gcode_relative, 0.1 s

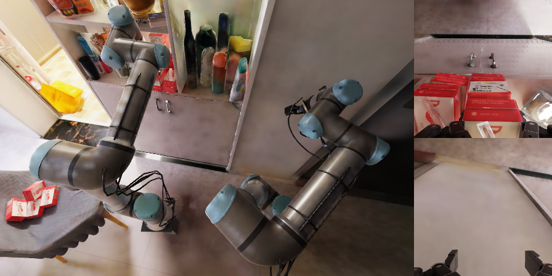R 377 -362 432, 50 1 -87, 1 100 2, 87. L 571 325 501, 34 -6 -94, 16 99 0, 61. Camera -191 44 1056, 56 1 -83, 2 -100 1

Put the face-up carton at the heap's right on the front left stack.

T1 G91 G1 X0.0 Y0.0 Z0.0 A0.0 B0.0 C0.0 S87.2
T2 G91 G1 X0.0 Y0.0 Z0.0 A0.0 B0.0 C0.0 S26.7
